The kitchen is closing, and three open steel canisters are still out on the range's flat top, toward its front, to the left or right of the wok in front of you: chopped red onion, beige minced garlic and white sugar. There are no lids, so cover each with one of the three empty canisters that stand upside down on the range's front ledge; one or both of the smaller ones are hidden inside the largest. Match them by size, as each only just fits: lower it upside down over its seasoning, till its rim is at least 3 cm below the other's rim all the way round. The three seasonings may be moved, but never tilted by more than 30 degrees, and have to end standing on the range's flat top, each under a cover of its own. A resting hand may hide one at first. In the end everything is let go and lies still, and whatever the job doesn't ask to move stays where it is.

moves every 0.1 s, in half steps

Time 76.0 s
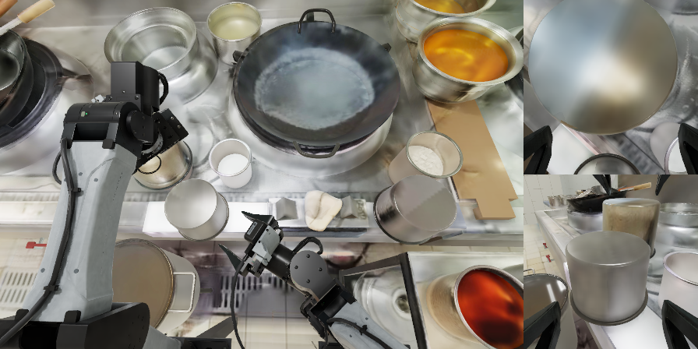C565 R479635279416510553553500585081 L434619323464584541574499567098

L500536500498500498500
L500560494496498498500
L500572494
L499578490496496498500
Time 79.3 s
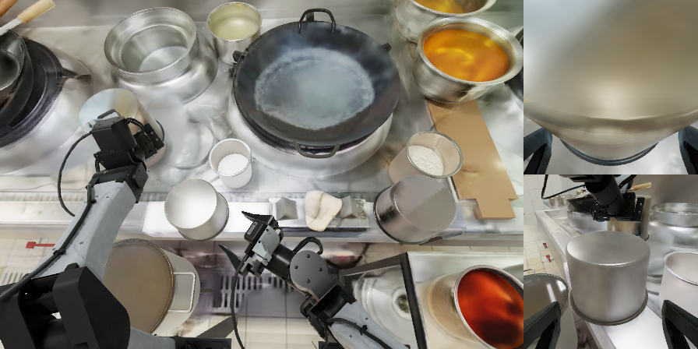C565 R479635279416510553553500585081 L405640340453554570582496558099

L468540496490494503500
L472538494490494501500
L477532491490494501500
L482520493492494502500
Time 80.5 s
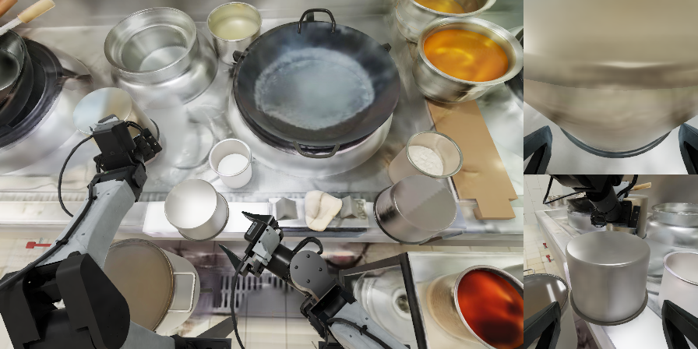C565 R479635279416510553553500585081 L402645339451557566580500560099

L500496500
L500496502
L502496502
L502496502
L502496502
L502496502
L502496502
L509484489
L517470479
R500500500 L526458467504502496500
R500500502 L538444460508504494500
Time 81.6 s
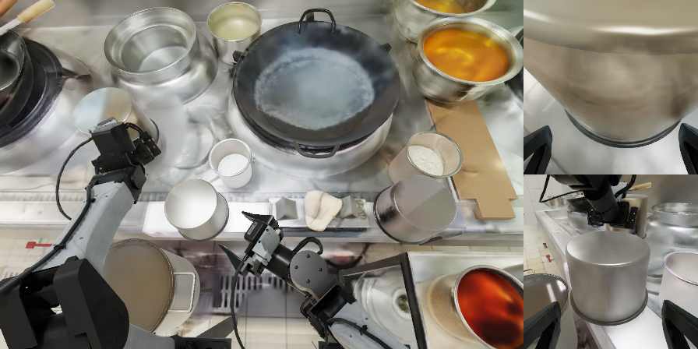C565 R479635279416510553553500585081 L401645335449559563579503562099

R498502502 L546442467519512485500
L555448477527518479500
R496502502 L559466485528524470493
R496502502 L564476491528528464493
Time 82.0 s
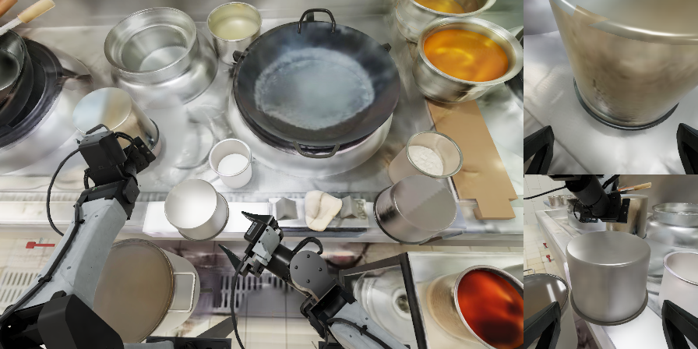C565 R479635279416510553553500585081 L402641329453557567579494561094

R494502504 L568478492528532460492
R494504504 L572476494530532458500
R494504506 L574472494530534456495
R492504506 L576472494528536454500
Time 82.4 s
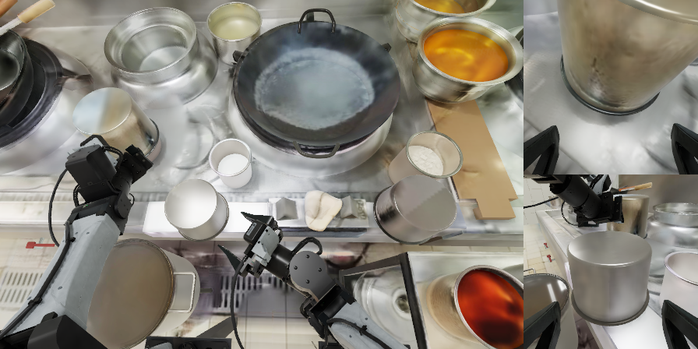C565 R478635279416510553553500585081 L405641325467557575580475554087

R492504508 L576472492526536455494
R492504508 L580470492526536455495
R493502510 L582470492523538453494
R491500511 L582468490521538453500
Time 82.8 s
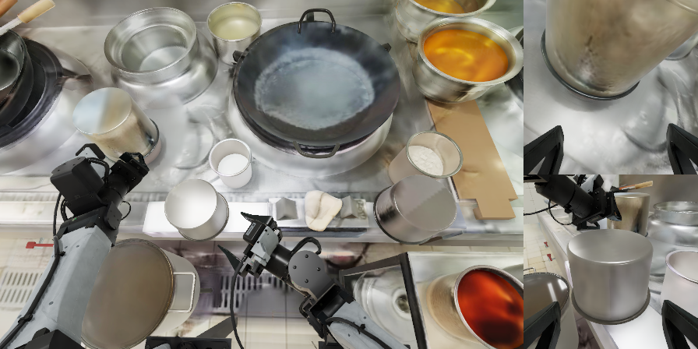C565 R478636279416511552553500585081 L408641322484556581578457546080

R491500511 L581468488519538451495
R491498511 L583470485515538451500
R491496513 L583472481513538451495
R491496513 L583470479511538451500
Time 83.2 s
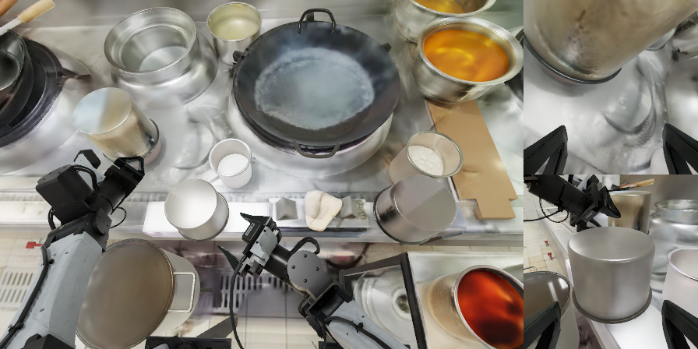C565 R478637278415512552552500585081 L411642320502555584571440538074

R491494513 L583468477509540451494
R491492515 L583466479509540451495
R491492515 L579458482509540451494
R489492517 L577456484509538451500
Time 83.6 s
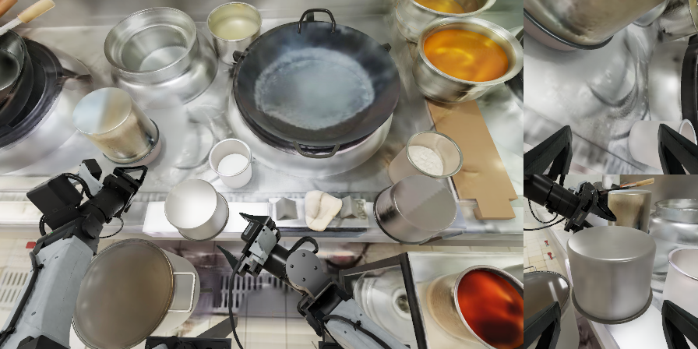C565 R477637279415512552552500585081 L417643314522555580559427534067

R491492513 L572450490507538454495
R492494508 L568450492508538456500
R494494506 L566454492506538456494
R494496508 L564456491504538458500
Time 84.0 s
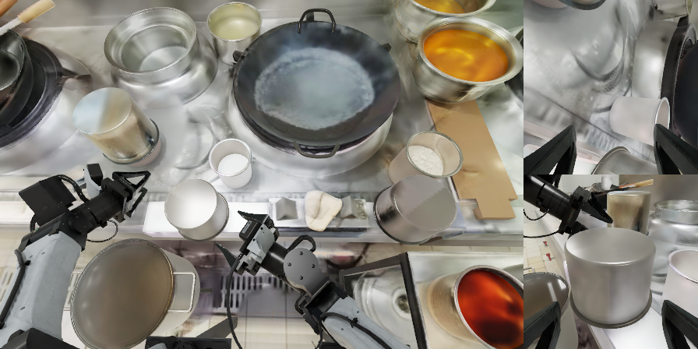C565 R476637280416511552553500585081 L421643311538554575546419535061

R494496508 L562454491504538460495
R492496508 L556450493508536462500
R492496506 L554450493508534466495
R492496506 L552452493508534466500
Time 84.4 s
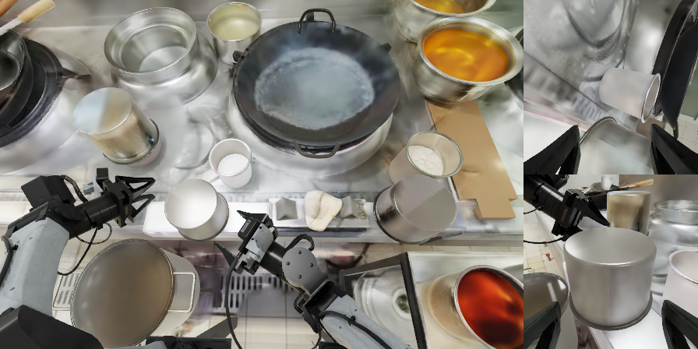C565 R476637280416511552553500585081 L427643306559553561531415543054

R489506511 L550460497510530471500
R485514513 L546470501517526479500
R481524515 L544478504519518485500
R483524513 L542480508521514487500
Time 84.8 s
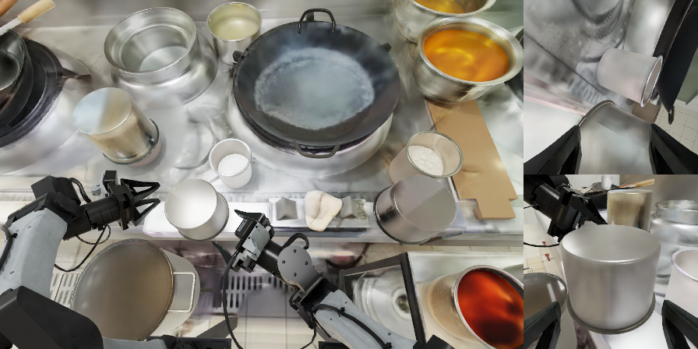C565 R473640281415511552553500585081 L429644304567550555529414543054

R485522513 L544486506519512487500
R487516513 L548490499513510485500
R491510511 L544484500513510485500
R490508509 L544480502513510485500
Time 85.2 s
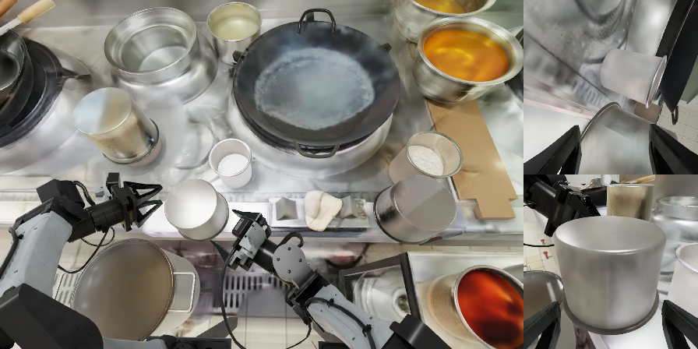C565 R472643282416511552553500585081 L430647304567550555530414541054

R490508509 L546480501513510485500
R488512509 L548482499513510485500
R488514509 L550482499513510485500
R490510509 L548476501513510485500
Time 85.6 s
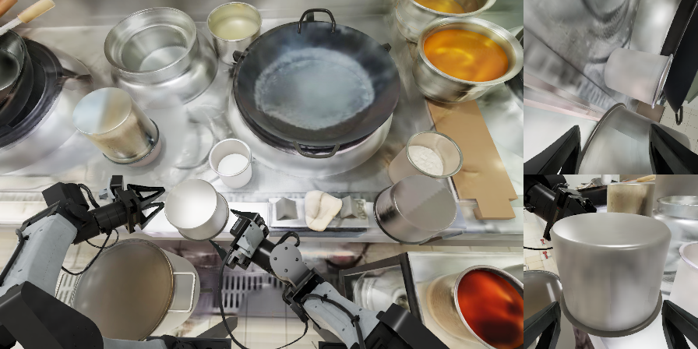C565 R470645283416511552553500585081 L431650303567550555530414541054

R494504506 L546470503513510485500
R496500506 L544464504513508485500
R498498506 L542464504513508485500
R498498504 L542462504513508485500
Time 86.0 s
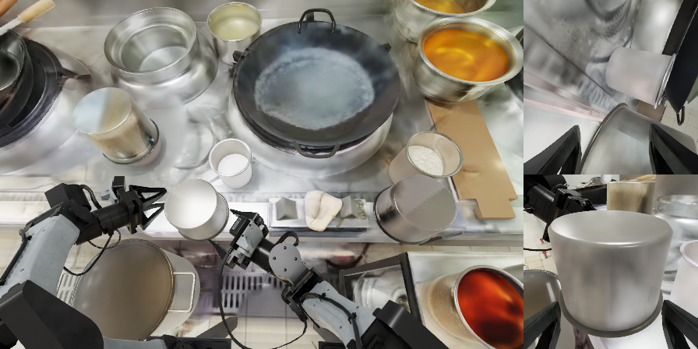C565 R470646283416511553553500585081 L432651303567549555530414541054

R498498504 L542460504513510485500
R498500504 L534462504513508487500
L522468503511504489500
L514480501508502492500
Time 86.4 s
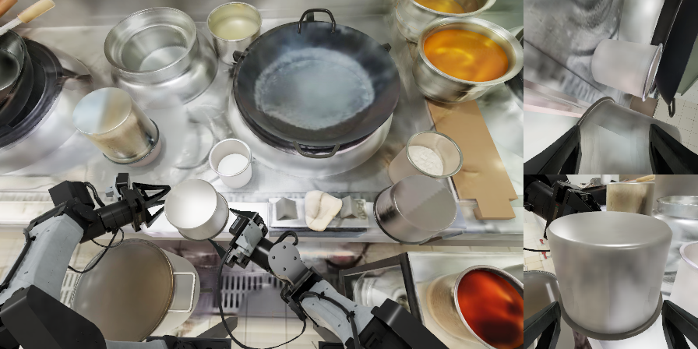C565 R470646284416511553553500585081 L436647303571544555527411536054

L508490502504502494500
L502496500
hold
hold
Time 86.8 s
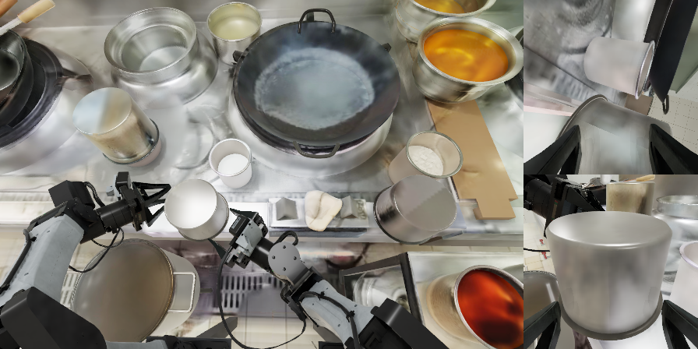C565 R470646284416511553553500585081 L437645303572541556525409534054

L498504500
L498504502
L498504502
L498504502
L498504502
L498504502
L498502502
R482498503 L518502493
R466498508502498502500 L535502484498502498500
R466492504502496504500 L551500473489504489500
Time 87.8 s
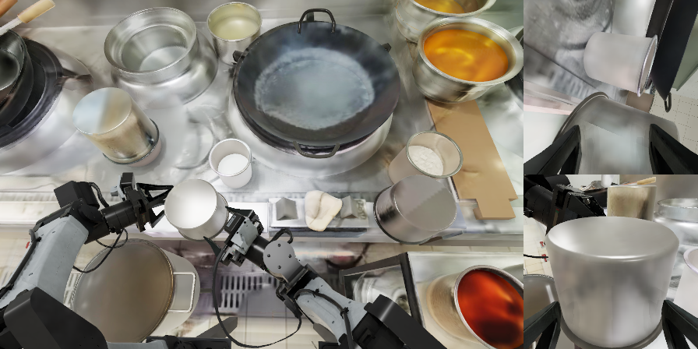C565 R467645285416509553553500585081 L440646303573541554526410534054

R476490499502496504500 L552494467485506481500
R480480493504494506491 L556488463483506475500
R473472487506488506491 L570486456478510467500
R471470486506486508491 L570484460482510469500
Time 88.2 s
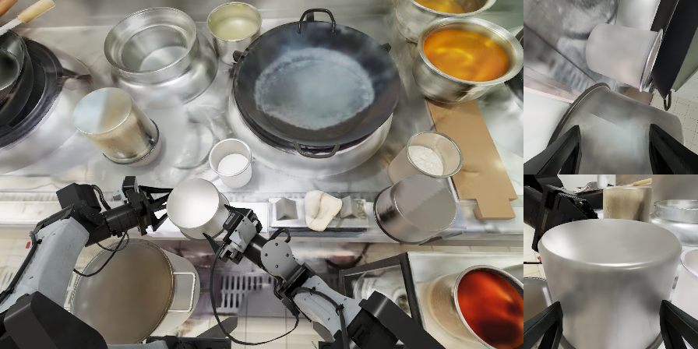C565 R467645286417508555555500584077 L440647301574542553523411539054

R471468488508488508493 L572484464486512469500
R471462488508488508493 L572480468490512470500
R471456488509488510493 L572476468490512470500
R469440488511488511490 L572464470492512470500
R469426490513488511490 L571452472494512472500
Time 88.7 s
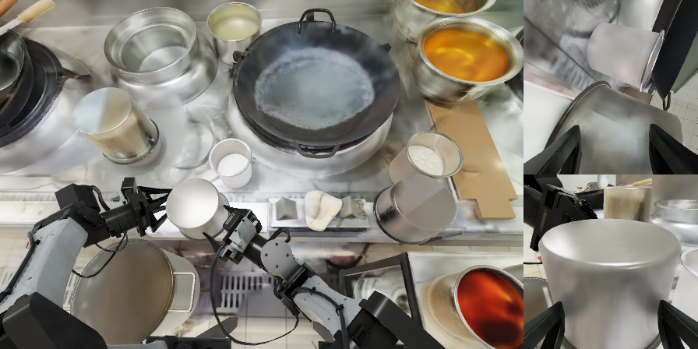C565 R467645286417509554555500584074 L440646300574543552522412542054

R469412490513488511500 L573438472498514472500
R469398490513488511500 L573424474503514474500
R469376490515488513500 L573402478507514474500
R469360490517488513500 L573386480511514473500
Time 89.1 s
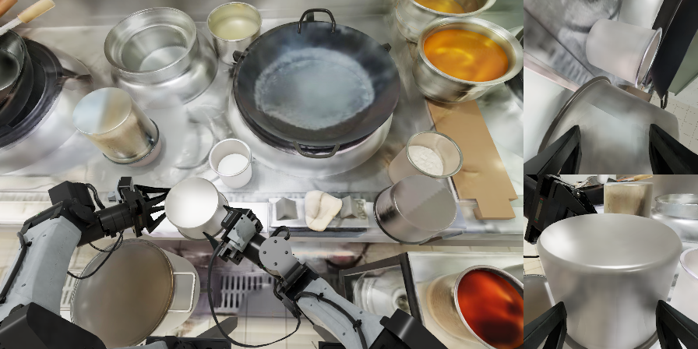C565 R467641286417513554555501584071 L440641299573545551522414545054

R471348488517488513509 L573376482511514473500
R471344486517488513500 L573374482511516473500
R478350497517488513500 L582382490510518471500
R486360509517488511500 L592390499510520471500
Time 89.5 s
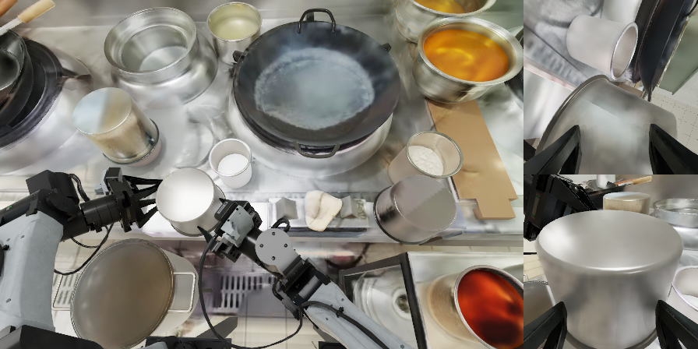C565 R467630287418517554555501583071 L440630300573545551522413544054

R494388532514486507500 L603414522510522471500
R499410550512484503500 L612434540510522471500
R492424540514484505500 L608450530504522470500
R490428543516482503500 L606460530500522468500
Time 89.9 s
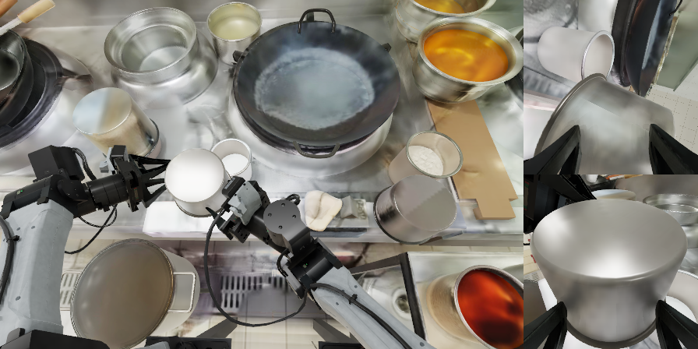C565 R472627296420522555557500582071 L445624310573543553526411537054

R495430548518482499500 L608466538502524466500
R490428539520482501500 L608468528502526466500
R490424539526478499500 L609476522500528462500
R491422547532478494500 L613480524504530460500
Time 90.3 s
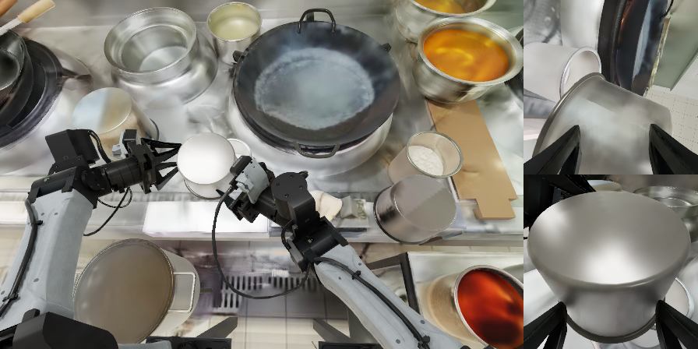C565 R476627305422527556558498582071 L449624319574540555525409532054

R486424529530478496500 L609482508502532460500
R481430521530476496500 L608498496494532460500
R477432523532474494500 L610502500498534462500
R475450519528476494500 L608516494496536464500
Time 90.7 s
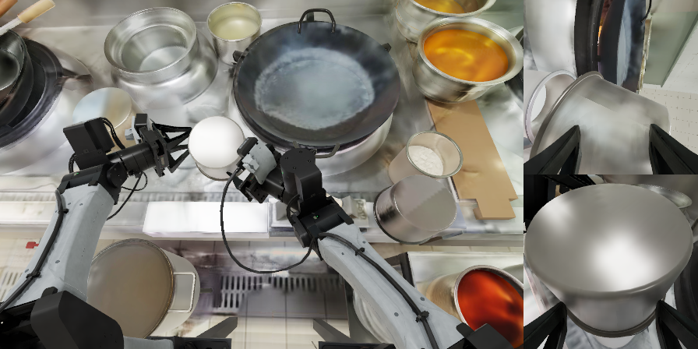C565 R482627317426531559559488580071 L455622330576529558522404518054

R470474502524476495500 L599538477486536467500
R455486482518474499500 L588552461482536471500
R449488475518474501500 L586552457486536473500
R451472481518474503500 L588538461491536476500
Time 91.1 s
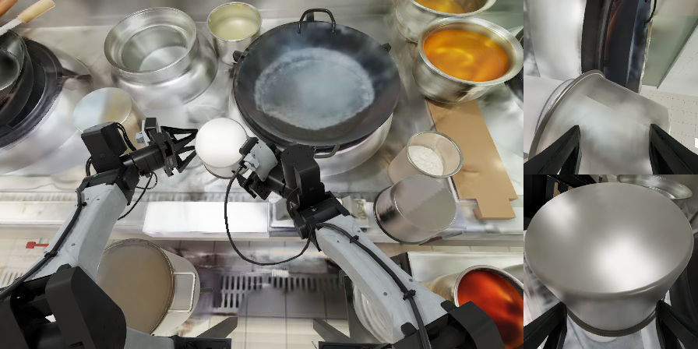C565 R483633320428535560558484580071 L456629333576527559518404521054

R457460484518476505500 L594530463491538478500
R459460488516474505500 L596524469491538480500
R460450492516474507500 L599510477497538484500
R458446492517474509500 L597508475497538484500
